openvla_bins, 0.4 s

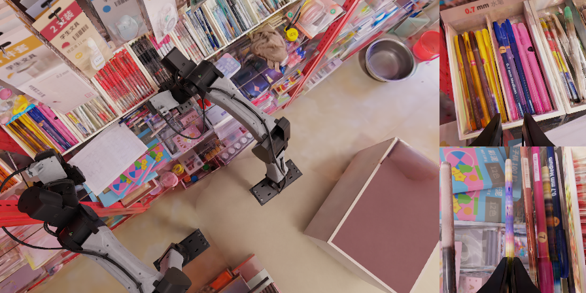R -180 -122 828, -65 34 68, -58 -80 -15, 5. L -450 34 712, -49 -70 53, 87 -40 28, 18. Camera 802, 0 -22 -98

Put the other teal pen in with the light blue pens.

128 128 130 128 128 128 0 128 128 128 128 128 128 45
